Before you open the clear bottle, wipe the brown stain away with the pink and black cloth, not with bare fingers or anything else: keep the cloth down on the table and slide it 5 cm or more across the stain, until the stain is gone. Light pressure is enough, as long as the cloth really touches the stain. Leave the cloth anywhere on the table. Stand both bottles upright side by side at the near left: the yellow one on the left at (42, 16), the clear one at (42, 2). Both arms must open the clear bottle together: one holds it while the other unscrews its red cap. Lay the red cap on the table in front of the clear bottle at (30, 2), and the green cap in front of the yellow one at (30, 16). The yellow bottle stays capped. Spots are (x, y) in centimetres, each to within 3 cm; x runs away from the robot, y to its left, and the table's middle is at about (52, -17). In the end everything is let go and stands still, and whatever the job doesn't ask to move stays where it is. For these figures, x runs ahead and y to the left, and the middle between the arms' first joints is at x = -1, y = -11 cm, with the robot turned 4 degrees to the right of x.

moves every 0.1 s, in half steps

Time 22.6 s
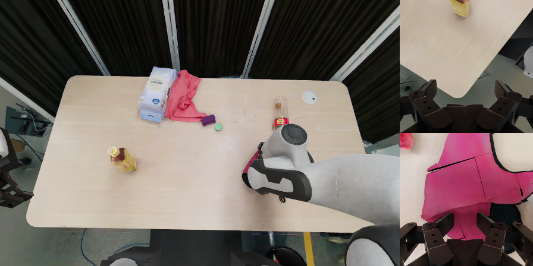C568 R571724302500600500507500400039e574573231 L395645271500600500555500417085e445571162

R570504488
R568504487
R550488490
R531474492
R509430496
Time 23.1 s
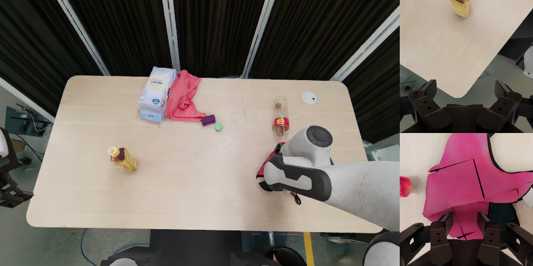C568 R584722300500600500507500400039e577571228 L395645271500600500555500417085e445571162

R499398498
R495404498
R494436496
R499484498
hold
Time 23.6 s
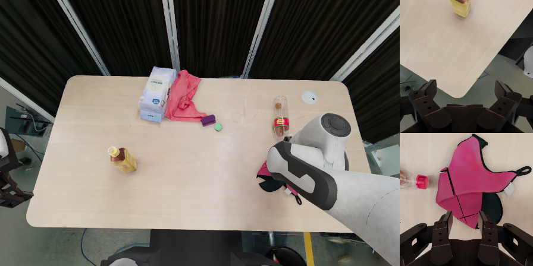C568 R584703300500600500507500400039e567565213 L395645271500600500555500417085e445571162

hold
hold
hold
hold
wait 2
R501500508501492497506
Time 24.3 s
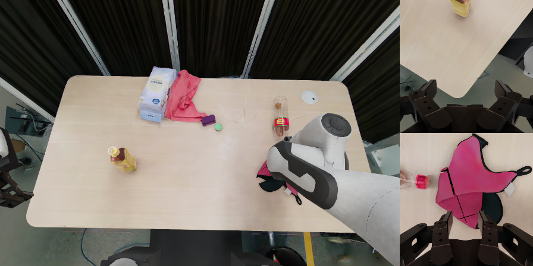C568 R584703300500600500509500400039e568565213 L395645271500600500555500417085e445571162

R503500514500486494506
R510500526502474489511
R514498535503464486507
R518498547504458483512
R519498550505452481507
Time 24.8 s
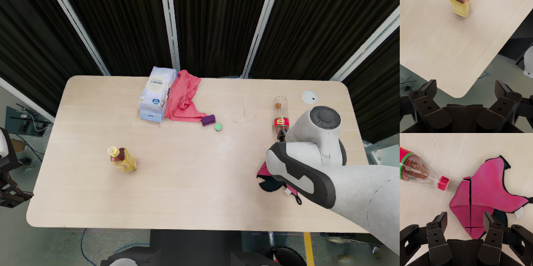C568 R587703309511599504540500408056e570566217 L395645271500600500555500417085e445571162

R520498552510450481511
R519498550511452483506
R519498550511452485511
R518498553514450486507
R517498551517450487512
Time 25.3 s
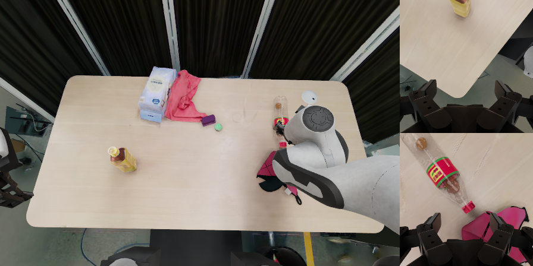C568 R591702323518596523578500437072e575569223 L395645271500600500555500417085e445571162

R517500549517452487506
R518498553517452489511
R516498554519450493506
R516506552518454495507
R515514550516460496500
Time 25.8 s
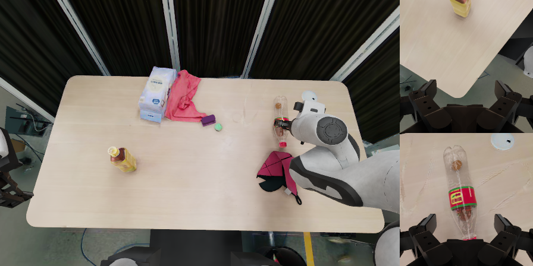C568 R595702336510589545597500477084e583574230 L395645271500600500555500417085e445571162

R510528548510472498500
R508534542506482500500
R504532528504490499500
R501524519
R497512508
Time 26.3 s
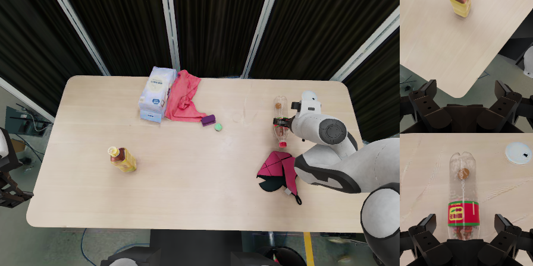C568 R597710344505587549599500489084e587582240 L395645271500600500555500417085e445571162

R497502503
hold
hold
hold
hold
hold
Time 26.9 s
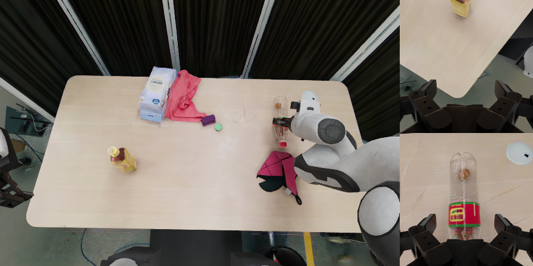C568 R597710345505587550599500489084e587582241 L395645271500600500555500417085e445571162

hold
hold
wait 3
R500512506500498500500
R499524513500494500500
R499548530500492500500
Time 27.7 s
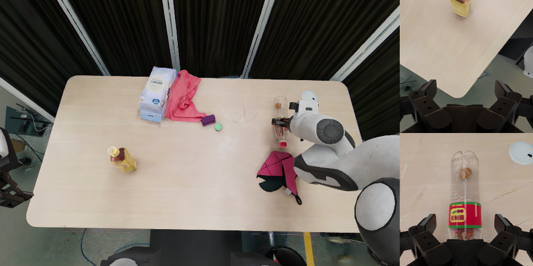C568 R596711345505587550600500491084e587583242 L395645271500600500555500417085e445571162

R503564542500492500500
R502558540
R501544532
R503520518
R501512513
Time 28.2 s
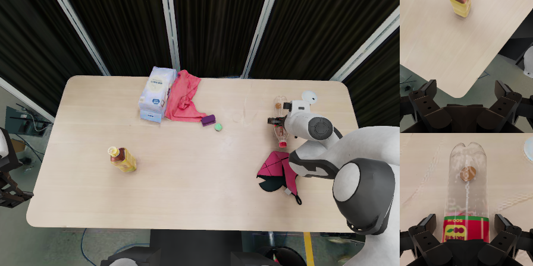C568 R596724353503587549600500494084e588594253 L395645271500600500555500417085e445571162

R502506506500500500460
R503504503500500500460
R501504502500500500460
R501504502500500500460
R501504502500500500460
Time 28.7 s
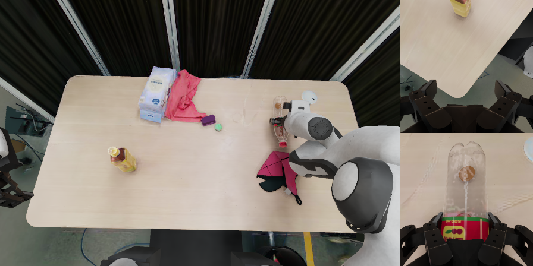C568 R597724353503587550600500495059e588594252 L395645271500600500555500417085e445571162

R501504502500502500460
R501478502500502500460
R499454503500500500460
R502404499
R505376496
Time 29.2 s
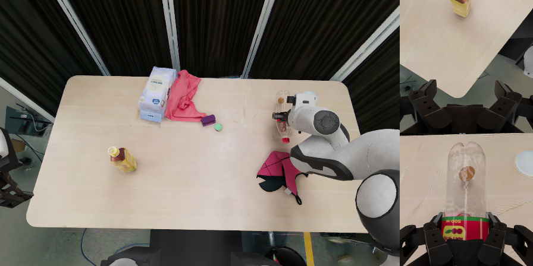C568 R597711354504586550600500494058e592588245 L395645271500600500555500417085e445571162

R502396493
R495434493
R491480499
R500492500
hold
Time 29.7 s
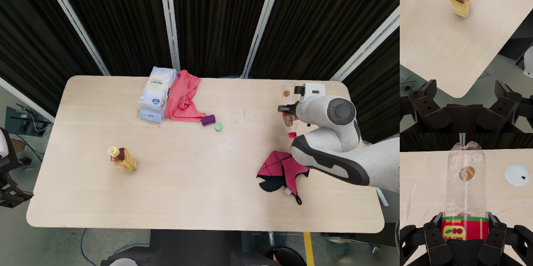C568 R597699354503587550600500494058e595581234 L395645271500600500555500417085e445571162

hold
hold
R484498493494504502490
R470498488490508502490
R436492473477518502490
R414488465471526503490
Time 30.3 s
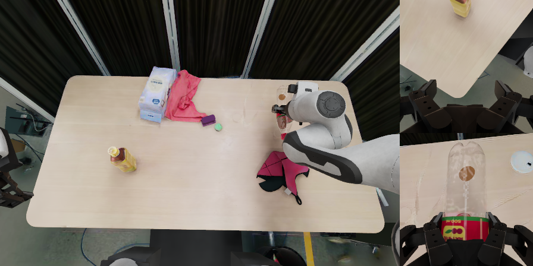C568 R588699349506592539599501484058e591579233 L395645271500600500555500417085e445571162

R390486454464530505490
R386486454462532508490
R385490452460532513490
R385486458463534514490
R385488456464534518490
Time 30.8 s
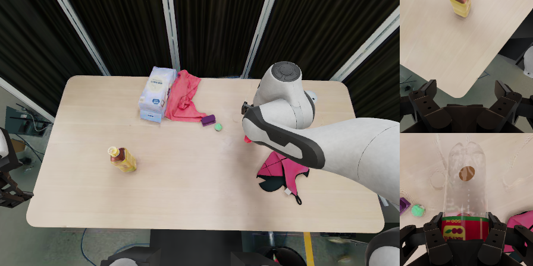C568 R556695336502600503589500454058e579575234 L395645271500600500555500417085e445571162

R385490456465532520490
R385488456466532524490
R385486456466534524490
R382486455470534527490
R380486456470532529490
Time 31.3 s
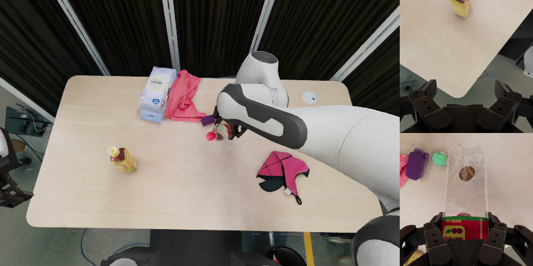C568 R524692324476594476570500429058e577578239 L395645271500600500555500417085e445571163

R383486457473532530490 L516502509502500499495
R383486457475532531490 L532504516502500499495
R380488456479534534490 L567506534500500500491
R380490454479534536490 L588508545500500500494
R382492455482534537490 L608510559500500500491
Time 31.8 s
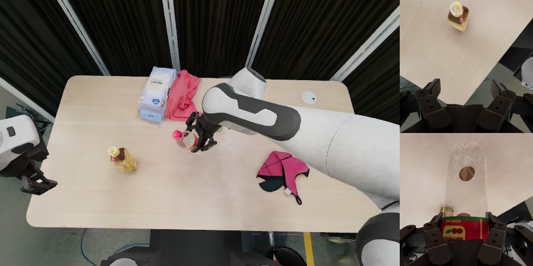C568 R492689311441574469545499411058e578580241 L410646279500600500555500416073e444570164

R381492458484534536490 L614512561500498500495
R390502459489532534490 L616510563500498500491
R396508463491530533490 L616508563500500500494
R424524476495524526490 L613510560500500500494
R449536485496516519490 L610512556
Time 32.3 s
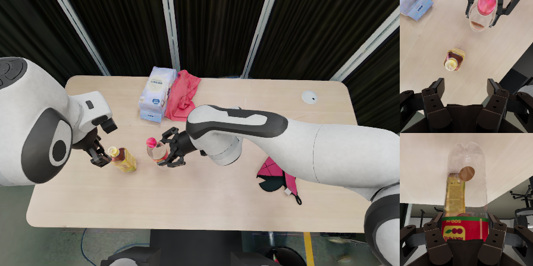C568 R467690302418553481522499403058e583587248 L438649293500600500555500416063e443566174

R480542497499508509490 L603516546
R492540501 L598520537
R500530504 L587524525
R497520503 L575524516
R497512503 L550518509
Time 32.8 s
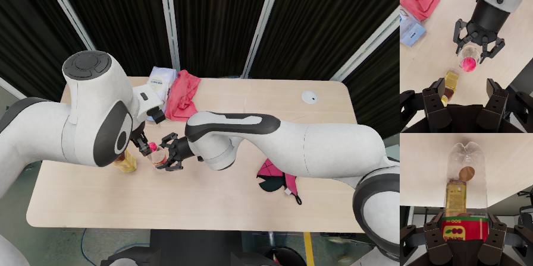C568 R465700301415550483519500402058e585595255 L464655302500600500555500417061e444563186

R499508503 L533512507
L512504504
L505500502
hold
hold
hold
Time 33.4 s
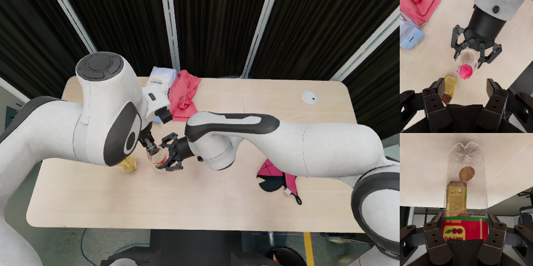C568 R464700302415550483519500402058e585596255 L467656302500600500555500417061e444563188

hold
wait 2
L501512502
L501524504
L500546506
L500558506
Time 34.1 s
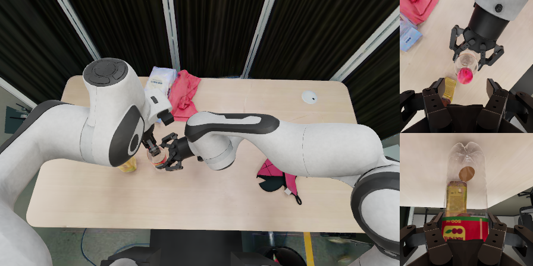C568 R464700302415550483519500402058e585596255 L467662303500600500555500417061e444563190

L499554503
L499542503
L498520501
L498510501
L498504501500500500460
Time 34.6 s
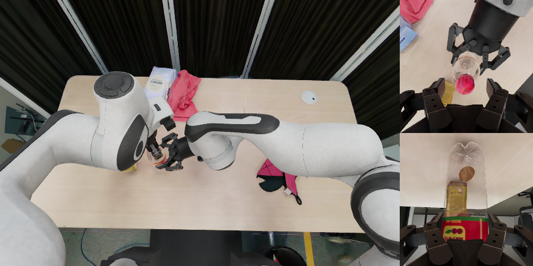C568 R464700302415550483519500402058e585596255 L467670303500600500555500417060e445563194

L498504501500500500460
L498504501502500499460
L498502501502500499460
L498502501500500500460
L497500499500500500468
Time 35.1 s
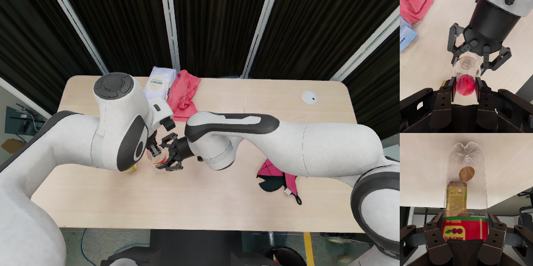C568 R464700302415550483519500402058e585596255 L467670303500600500556500417028e445563194

L498500501500490500472
L498500501500478500472
L500500500500456500472
L499500498500438500490
L499498498501430502490
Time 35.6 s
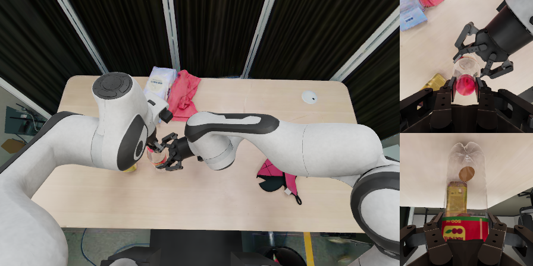C568 R464700302415550484519500402058e585596255 L467670303501600500583499445028e446563194

L499498498501426502490
L501498497500424500490
L501498497500424500490
L501498497498426501490
L501498497498424501490
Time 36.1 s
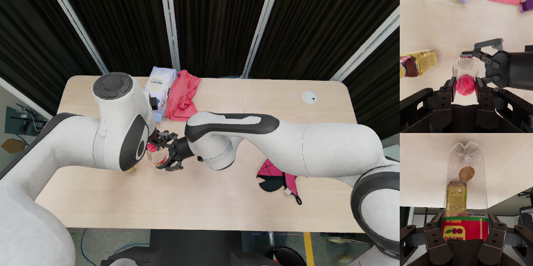C568 R464700302415550483519500402058e585596255 L467670303501600500599499516028e448563193

L502490499500424500490
L502484499500426500490
L503476497500430500490
L503476497498434501490
L504482499500452500490
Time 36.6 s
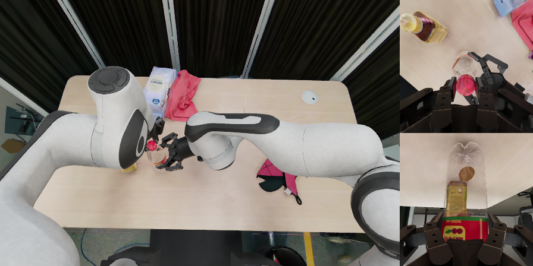C568 R464700302415550483519500402058e585596255 L467665303501600500568500573028e451564191

L500490500501470502490
L497480499500486500490
L499464496
L499468498
L497490497
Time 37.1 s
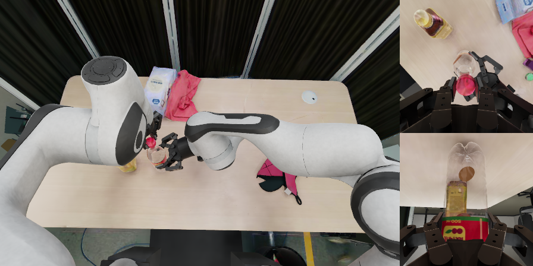C568 R464700302415550483519500402058e585596255 L467659303501600500561500579028e453564188

L497508499
L499504503
hold
hold
hold
hold
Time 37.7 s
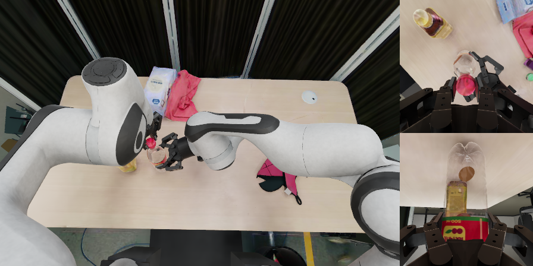C568 R464700302415550483519500402058e585596255 L467660303501600500561500579028e453564187

R500500500500500500527 L499502481500496500490
R500498500500500500527 L499504464500492500490
R503498501500500500527 L500508421501482502490
R504496500500500500521 L503510396501474502490
R525486503500500500513 L501524390502474499490
